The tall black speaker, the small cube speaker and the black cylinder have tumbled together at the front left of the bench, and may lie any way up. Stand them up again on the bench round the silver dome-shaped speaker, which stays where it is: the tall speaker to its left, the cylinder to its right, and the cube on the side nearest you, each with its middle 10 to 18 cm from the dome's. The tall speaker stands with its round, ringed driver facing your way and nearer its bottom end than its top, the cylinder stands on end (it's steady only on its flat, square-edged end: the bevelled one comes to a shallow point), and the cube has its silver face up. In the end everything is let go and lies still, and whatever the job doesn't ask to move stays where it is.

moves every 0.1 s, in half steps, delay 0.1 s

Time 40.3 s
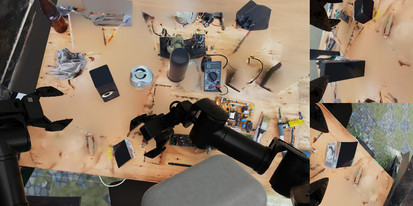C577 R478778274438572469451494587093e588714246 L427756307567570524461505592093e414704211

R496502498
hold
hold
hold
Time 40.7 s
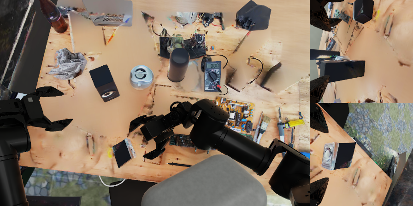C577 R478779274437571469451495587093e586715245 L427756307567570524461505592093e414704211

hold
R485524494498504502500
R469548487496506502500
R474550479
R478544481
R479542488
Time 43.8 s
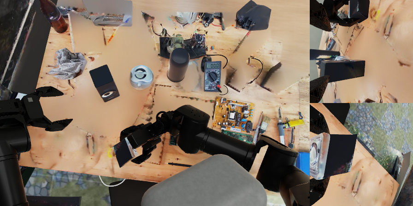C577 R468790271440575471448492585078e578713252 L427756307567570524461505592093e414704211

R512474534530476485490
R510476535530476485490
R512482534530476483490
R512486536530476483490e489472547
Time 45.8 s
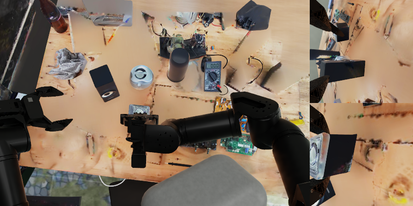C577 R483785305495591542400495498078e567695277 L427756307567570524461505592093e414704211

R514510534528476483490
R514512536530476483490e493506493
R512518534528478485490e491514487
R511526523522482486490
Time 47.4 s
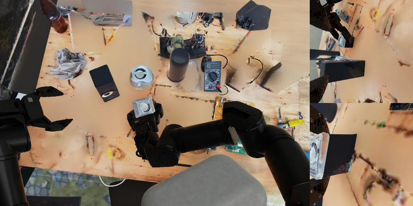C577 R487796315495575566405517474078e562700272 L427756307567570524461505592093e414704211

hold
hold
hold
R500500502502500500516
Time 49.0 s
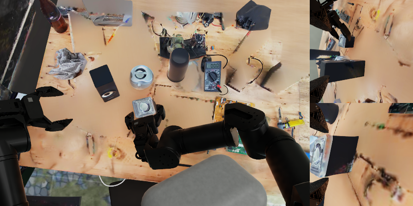C577 R487790312496575566405517475092e564700272 L427756307567570524461505592093e414704211

R496428463
R496428463
R496428461e520500502
R496458477e515506496
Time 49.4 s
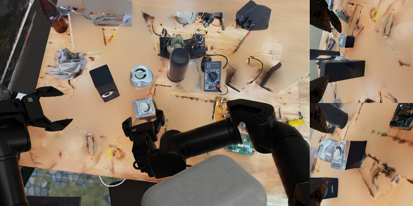C577 R487775304496575566405517475092e568698274 L427756307567570524461505592093e414704211

R499490492
R504502500
R504502500
R504502500
hold
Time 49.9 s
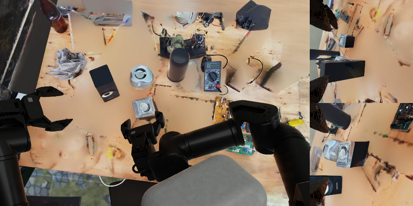C577 R486774303496575566405516475092e569698274 L427756307567570524461505592093e414704211

hold
hold
hold
hold
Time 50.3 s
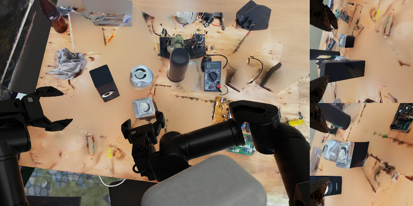C577 R487774303496575566405516475092e570698274 L427756307567570524461505592093e414704211

hold
hold
hold
hold
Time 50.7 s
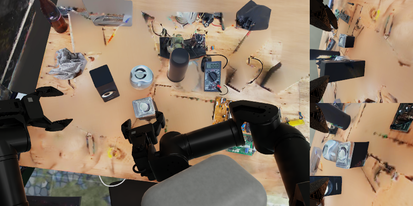C577 R487774303496575566405516475092e570698274 L427756307567570524461505592093e414704211

hold
hold
hold
hold
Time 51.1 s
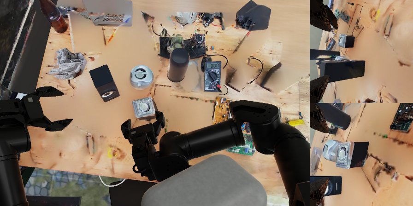C577 R487774303496575566405516475092e570698274 L427756307567570524461505592093e414704211

done
